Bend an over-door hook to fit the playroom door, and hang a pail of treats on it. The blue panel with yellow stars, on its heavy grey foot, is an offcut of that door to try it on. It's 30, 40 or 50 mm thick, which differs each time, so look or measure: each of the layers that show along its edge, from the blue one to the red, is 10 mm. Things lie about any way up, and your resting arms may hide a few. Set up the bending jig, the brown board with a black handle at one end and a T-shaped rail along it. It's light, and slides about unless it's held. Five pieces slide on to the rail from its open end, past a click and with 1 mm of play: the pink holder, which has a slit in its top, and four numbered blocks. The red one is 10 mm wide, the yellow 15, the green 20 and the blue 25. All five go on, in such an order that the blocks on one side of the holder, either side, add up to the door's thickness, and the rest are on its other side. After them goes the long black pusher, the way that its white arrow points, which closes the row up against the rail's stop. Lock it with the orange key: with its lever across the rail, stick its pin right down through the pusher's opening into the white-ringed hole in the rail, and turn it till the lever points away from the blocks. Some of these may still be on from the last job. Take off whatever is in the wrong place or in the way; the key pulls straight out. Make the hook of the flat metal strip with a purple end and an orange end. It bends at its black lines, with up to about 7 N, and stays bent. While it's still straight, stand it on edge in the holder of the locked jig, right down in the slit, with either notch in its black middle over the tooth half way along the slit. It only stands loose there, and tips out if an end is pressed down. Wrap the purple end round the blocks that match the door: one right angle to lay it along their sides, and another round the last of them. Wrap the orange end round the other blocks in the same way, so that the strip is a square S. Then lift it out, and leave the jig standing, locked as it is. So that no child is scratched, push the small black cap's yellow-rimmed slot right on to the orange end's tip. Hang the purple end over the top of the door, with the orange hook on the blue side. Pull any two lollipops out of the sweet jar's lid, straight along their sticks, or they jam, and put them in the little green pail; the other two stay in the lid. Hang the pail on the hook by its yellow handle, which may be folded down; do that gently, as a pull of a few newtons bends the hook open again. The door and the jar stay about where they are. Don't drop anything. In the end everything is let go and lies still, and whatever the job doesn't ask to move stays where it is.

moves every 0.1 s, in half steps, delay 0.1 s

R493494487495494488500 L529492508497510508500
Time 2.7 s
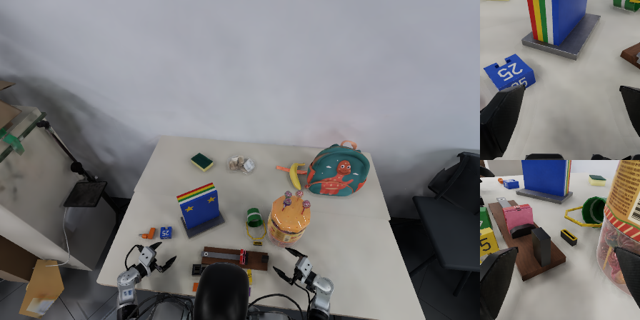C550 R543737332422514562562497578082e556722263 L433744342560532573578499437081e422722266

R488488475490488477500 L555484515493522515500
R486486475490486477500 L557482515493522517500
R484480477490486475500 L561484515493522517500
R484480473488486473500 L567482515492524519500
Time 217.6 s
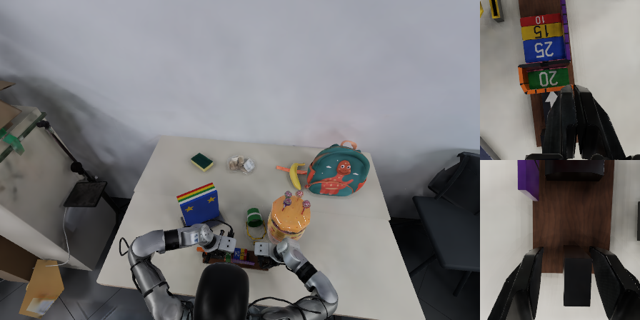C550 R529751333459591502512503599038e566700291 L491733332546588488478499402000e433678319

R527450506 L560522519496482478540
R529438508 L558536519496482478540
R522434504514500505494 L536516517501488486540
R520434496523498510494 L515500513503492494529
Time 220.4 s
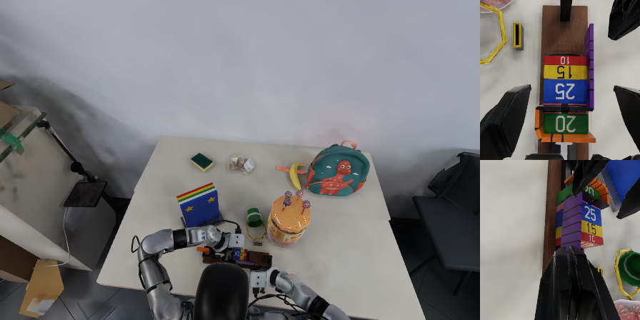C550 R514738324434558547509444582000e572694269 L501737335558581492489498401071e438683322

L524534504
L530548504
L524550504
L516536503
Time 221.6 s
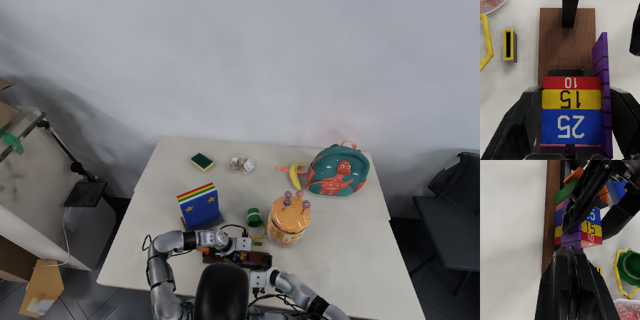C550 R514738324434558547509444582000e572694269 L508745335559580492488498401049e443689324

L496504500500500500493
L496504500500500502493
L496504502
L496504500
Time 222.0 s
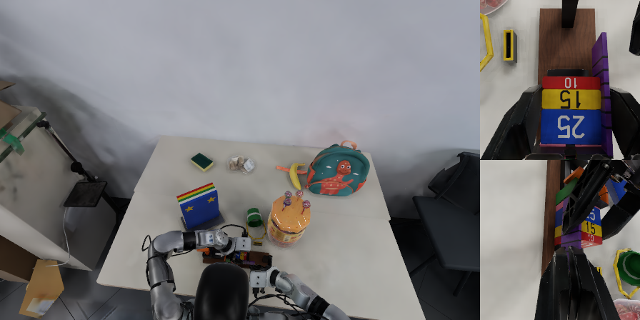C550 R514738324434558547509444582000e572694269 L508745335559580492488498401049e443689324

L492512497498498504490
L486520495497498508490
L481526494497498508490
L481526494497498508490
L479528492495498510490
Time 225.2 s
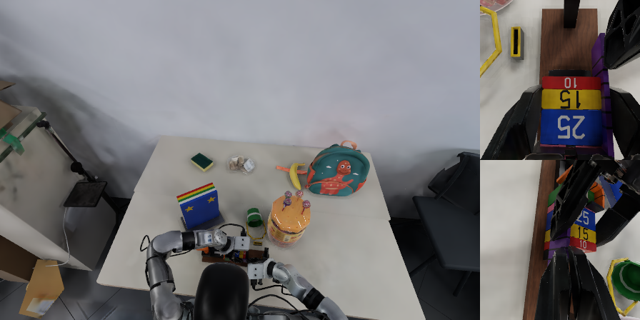C550 R511738331432558544505444583000e570701274 L507745337560580494490501401049e442689324

L474542474487500515490
L474542474487500515490
R505500488502502500500 L474542476487500517490
R508500479506504498500 L474542476487498517490
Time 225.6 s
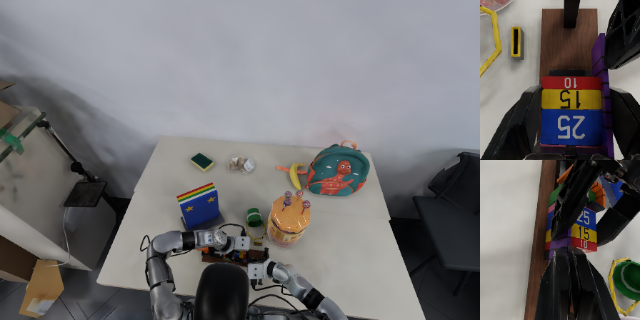C550 R512739330432559544505445583000e570701274 L507745337560580494490501401049e442689324

R508498475508504497500 L474542476487498515490
R501486488512504499500 L474542476487498515490
R504492496518512497500 L474542474487500515490
R506496503525520492500 L474542474487500515490
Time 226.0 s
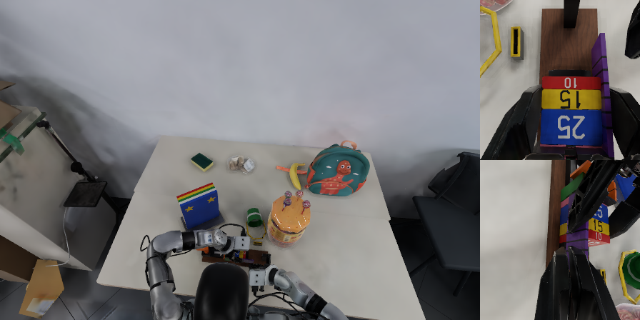C550 R513740326434559547508444582000e571698270 L507745337560580494490501401049e442689324

R507500507523518490500 L474542476487500515490
R507500507525520490500 L474542476487498515490
R508504503525524490500 L474542476487498515490
R508504501523520492500 L474542476487498515490
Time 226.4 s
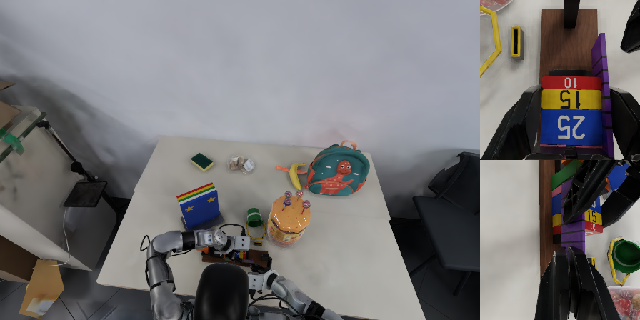C550 R515741326445556561514434574000e571699267 L507745337560580494490501401049e442689324

R502498502516510495500 L474542476487498515490
R498496502508502497500 L474542476487500515490
R496496500 L474542474487500515490
R494494500 L474542476487498515490
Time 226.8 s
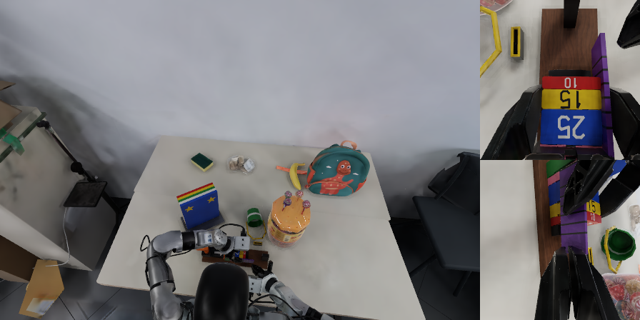C550 R517742326451554569517429568000e570701265 L507745337560580494490501401049e442689324

R494494500 L474542476487498515490
R494494500 L474542476487498515490
R496496500 L474542476487498515490
R496498500 L474542476487498515490
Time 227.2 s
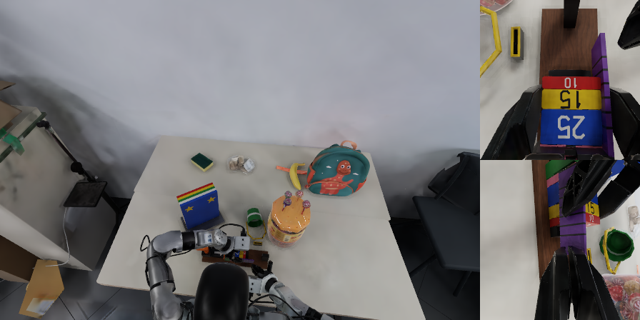C550 R516741326451553569517428567000e570701265 L507745337560580494490501401049e442689324

L474542474487500515490
L474542474487500515490
L474542476487498515490
L474542476487498517490
R503502508502502500500 L474542476487498515490
R505504516504502498500 L474542474487500515490
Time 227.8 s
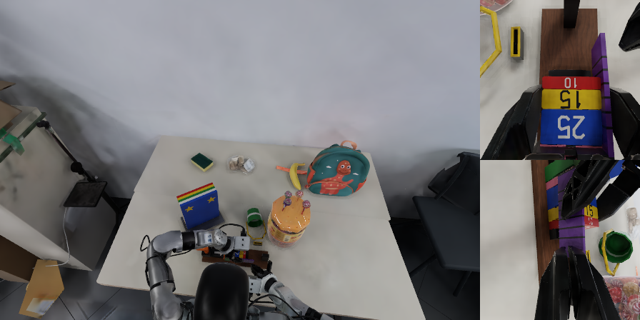C550 R516741326450552569517428567000e570702265 L507745337560580494490501401049e442689324

R505504514 L474542474487500515490
R507506513 L474542476487498515490
R507506515500502498500 L474542476487498515490
R510504521 L474542476487498515490
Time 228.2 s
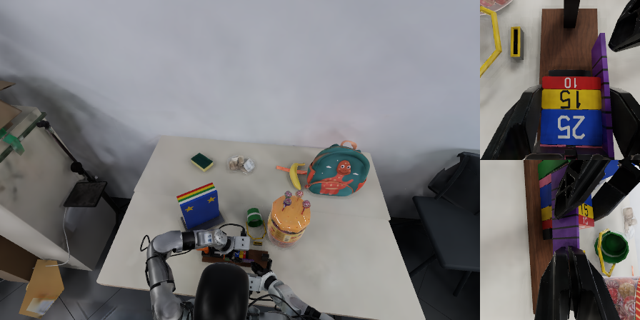C550 R516741329451551571516426565000e569703267 L507745337560580494490501401049e442689324

R510502521 L474542476487500515490
R514498521 L474542474487500515490
R512496525502500500500 L474542476487498515490
R510496527502496498500 L474542476487498515490
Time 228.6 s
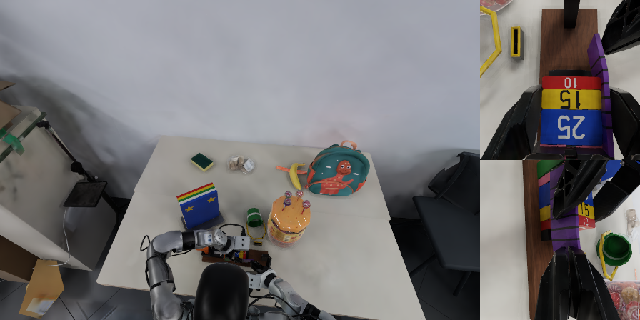C550 R516741330449552569516427567000e569704268 L507745337560580494490501401049e442689324

R506496530504490498500 L474542476487498515490
R502496528504486498500 L474542476487498515490
R496496526504482500500 L474542476487498515490
R490494525504480500500 L474542474487500515490
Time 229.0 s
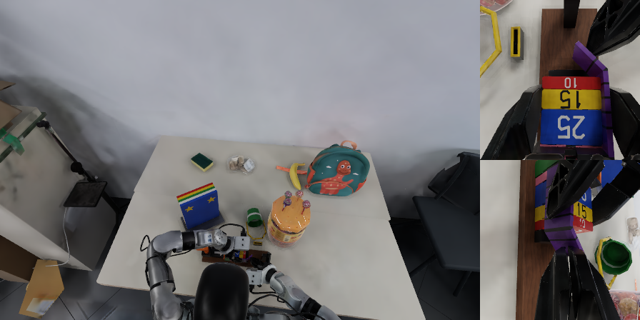C550 R515742333445553564509427568000e569704271 L507745337560580494490501401049e442689324

R483492517502478502500 L474542474487500515490
R477492512502478504500 L474542476487498515490
R474492506500478504500 L474542476487498517490
R472492502500476504500 L474542476487498515490
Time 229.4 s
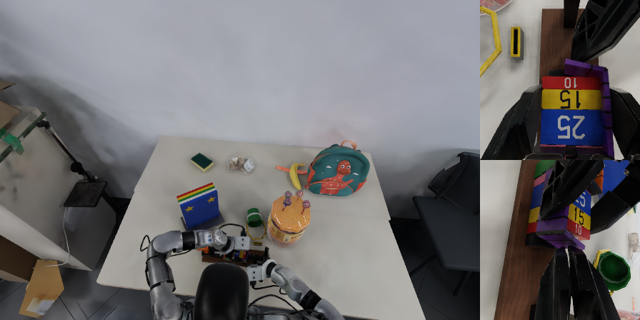C550 R513742336438553558500426568000e569704275 L507745337560580494490501401049e442689324

R478492500500484504500 L474542474487500515490
R474492496500482506500 L474542474487500515490
R465488493501478508500 L474542476487498515490
R467488491503480508500 L474542476487498515490
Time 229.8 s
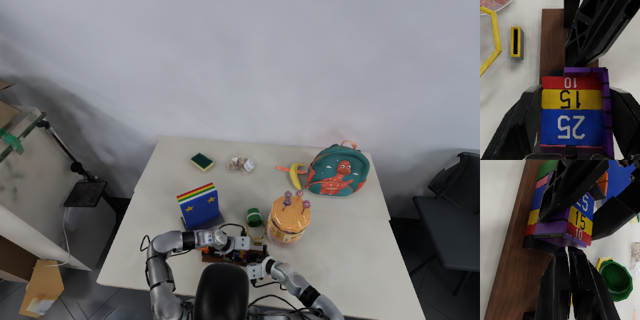C550 R513743338435555553494427568000e568705277 L507745337560580494490501401049e442689324

R467484489503486510500 L474542476487498515490
R469482489503488512500 L474542476487500515490
R477482490501488512500 L474542474487500515490
R485484489501488512500 L474542476487498515490
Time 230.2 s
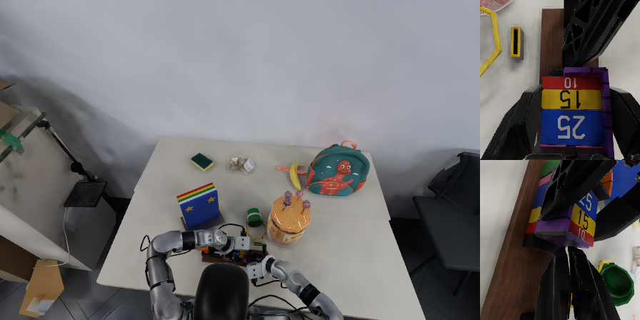C550 R512744338435556551491427568000e568705278 L507745337560580494490501401049e442689324

R489484491501490512500 L474542476487498515490
R493484491501492510500 L474542476487498515490
R498486496503494510500 L474542476487498515490
R504486498503496508500 L474542476487498515490
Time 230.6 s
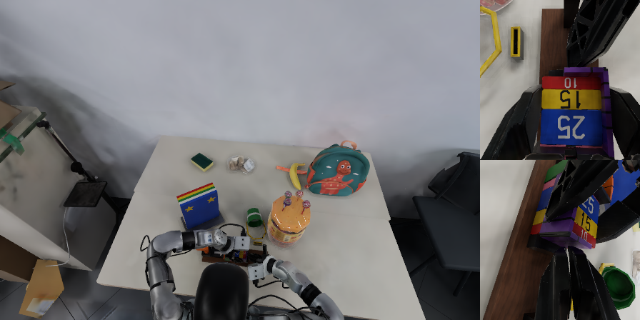C550 R512743337432555548490427568000e568705278 L507745337560580494490500401049e442689324

R508488501503498508500 L474542476487498515490
R506490503 L474542474487500515490
R507492507 L474542474487500515490
R507492509 L474542474487500517490
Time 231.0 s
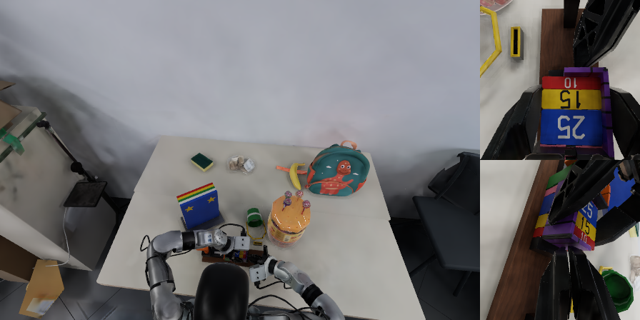C550 R512743335428552547490426567000e568704277 L507745337560580494490500401049e442689324

R507494509 L474542476487498515490
R507494509 L474542476487498515490
R507494509 L474542476487498515490
R504494506 L474542476487498515490
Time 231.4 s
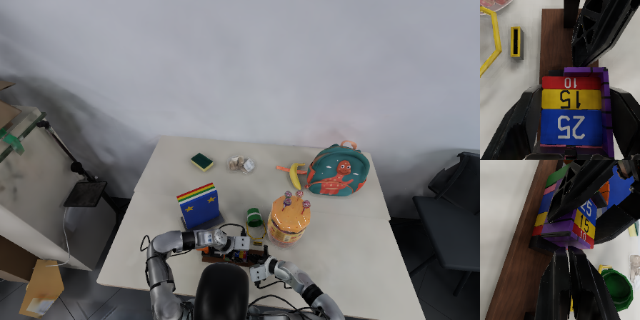C550 R513742336429552547490426567000e569704277 L507745337560580494490500401049e442689324

R502496504 L474542474487500515490
R502498502 L474542474487500515490
L474542476487498515490
L474542476487498515490
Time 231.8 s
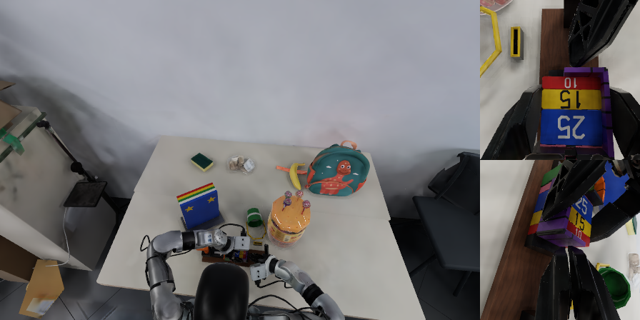C550 R513742336429551548492426567000e569704278 L507745337560580494490500401049e442689324

L480530482491500513490
L487520487495500508490
L492510495496500504490
L498500500500500500490
L498502498498500500524
L496504498498500502524
L500500498498500500517
L504494498
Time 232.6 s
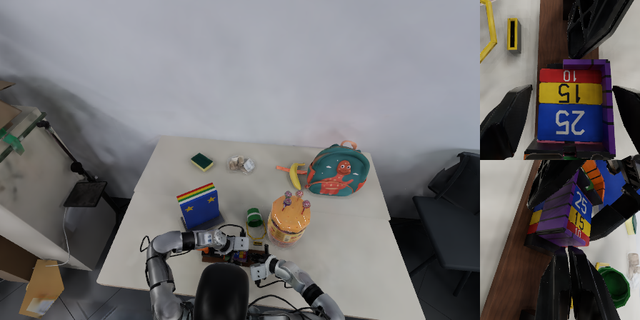C550 R513742337429551548492426567000e569704277 L506746337558581494490500400070e442689324

L504494498
L504494500
L504494500
L504494500
L504496500
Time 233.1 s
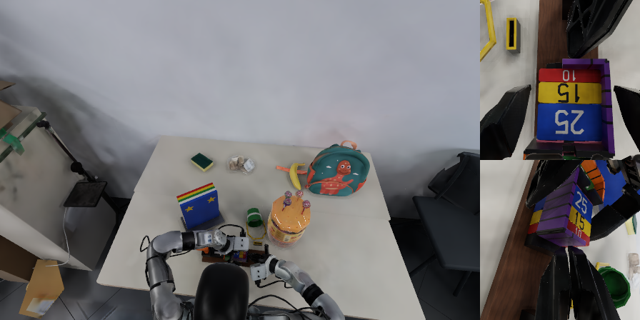C550 R513742336429551548492426567000e569704277 L506746337558581494490499400071e442689324

L482470501
L462446503
L430430498500500500491
L414434485498502500491
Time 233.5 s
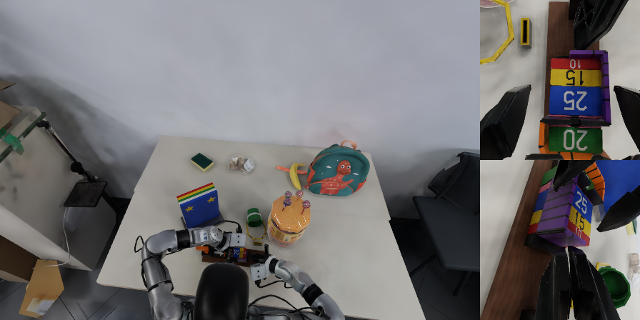C550 R513742336429551548492426567000e569704277 L501740339559581496491501400070e438685322

L422450482496502500472
L448468480496506498476
L469480485498506498486
L471486494
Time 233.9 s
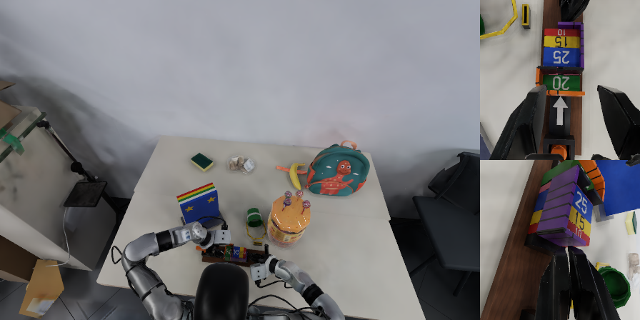C550 R513742336429551548492426567000e569704277 L489731336559580494491499400041e427679316

L479488494
L482492496
L484492497
L484494497
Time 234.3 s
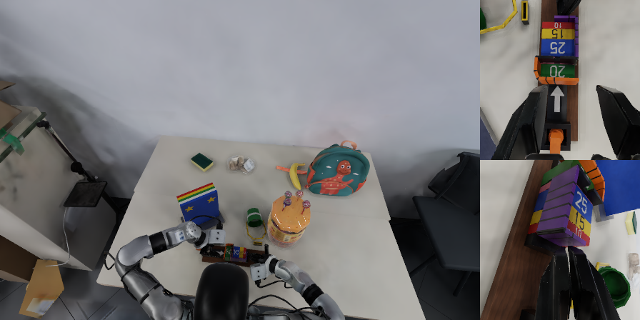C550 R513742336429551548492426567000e569704277 L485729336560580494491499400040e424678313

L486494497
L484494497
L490496499
L494498500
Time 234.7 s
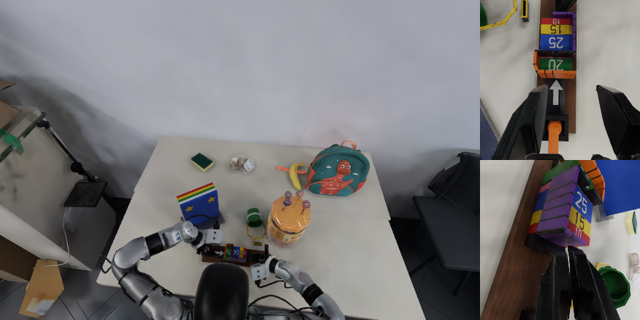C550 R513742336429551548492426567000e569704277 L483727335560580494491499400040e423677311

hold
hold
hold
hold
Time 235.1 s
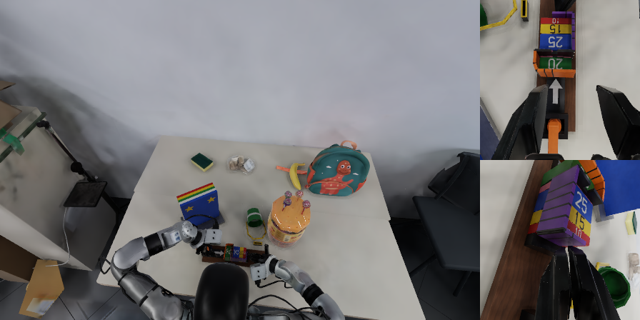C550 R513742336429551548492426567000e569703277 L483727335560580494490499400040e422677311

R504468500496504500500
R510438499494506500500
R504434500484518501500
R494446500476526506500
R492462499468534507500
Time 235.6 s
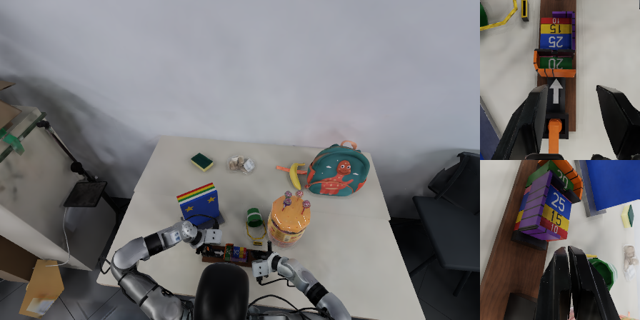C550 R515734337432554550496430571000e571697277 L483727335559580494490500401040e422677311

R496466500468536505500
R496470502466536501500
R498478502466534499500
R498492504461532493500
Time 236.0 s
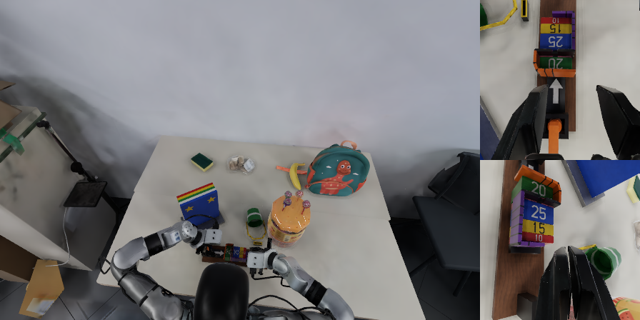C550 R514727338442561553513443581000e571693280 L483727335559580494490500401040e422677311

R498506504459530487500
R497524508456526480500
R501540508454522474500
R501548514454520472500
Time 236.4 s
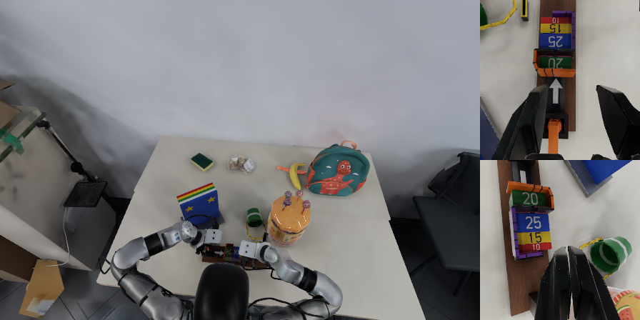C550 R511725340452575547522459588000e566694294 L483727335559580494490500400040e422677311

R506548520455520470500
R504546522455518468500
R504540526457516467500
R513536533463508467500
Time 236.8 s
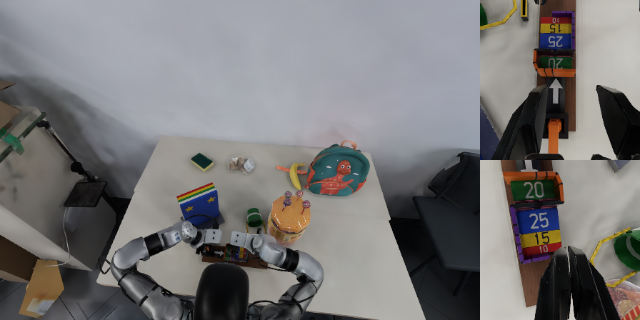C550 R508732343471592525524481595000e554690309 L483727335559580494490500400040e422677311

R523532534465502465500
R535526537471490466500
R543520537475480466500
R551512536483474469514
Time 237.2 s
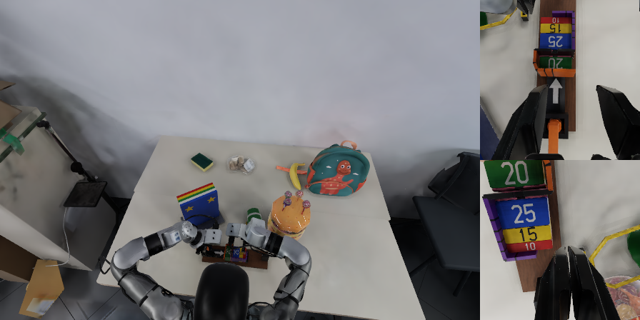C550 R511736347486599507520496598000e545684315 L483727335559580494490500400040e422677311

R547506532488472475512
R541500529492476481509
R526496522497484486500
R520492520499488488513
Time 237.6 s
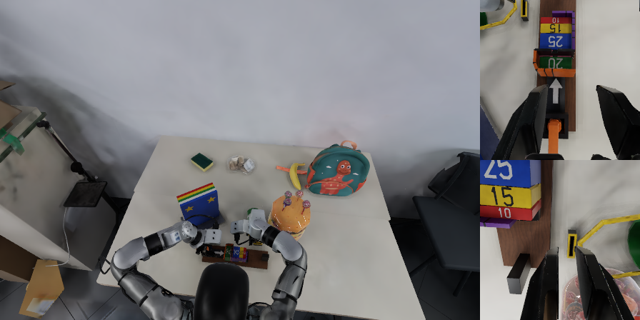C550 R518739350498600495505505600012e541681317 L483727335559580494490500400040e422677311

R518490521501488488513
R520490522501488488507
R520490522501488488500
R520490522501488488500
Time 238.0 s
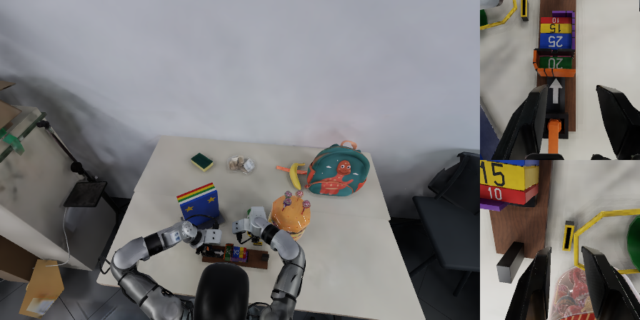C550 R520739352503600492499508600024e540682317 L483727335559580494490500400040e422677311

R520488522501488488500
R516488519501492490500e482484503
R511488517503496492500e486482503
R505490512
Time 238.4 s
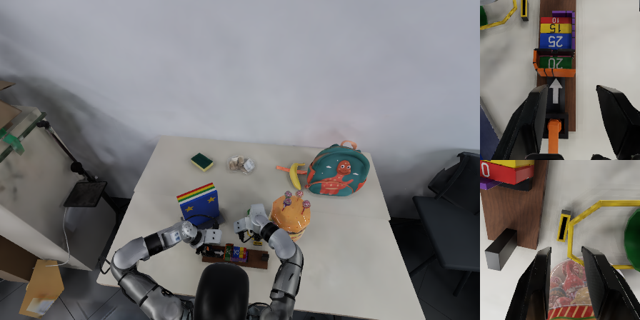C550 R523739353508599490493510599024e538682318 L483727335559580494490500400040e422677311

R505490510
R503488510
R503488512506500498500
R503492508
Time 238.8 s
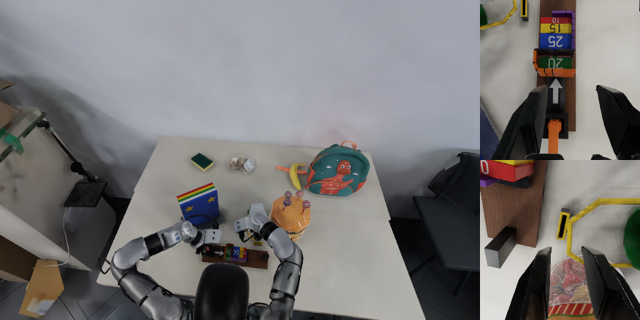C550 R523739354509599490492510599024e537681318 L483727335559580494490500400040e422677311

R502494506
R502496504
hold
hold
